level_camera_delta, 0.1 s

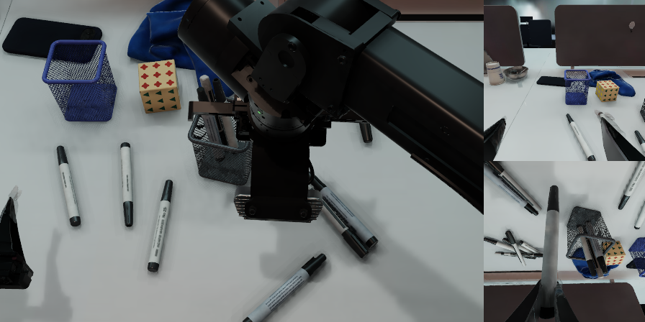R 29 485 350, 2 90 43, -100 -1 7, 13. L -303 528 275, 4 1 100, 100 -1 -4, 88. Camera 687, -2 85 53, 100 2 0

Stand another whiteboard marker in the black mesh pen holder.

R483472507529492490487 L500500500
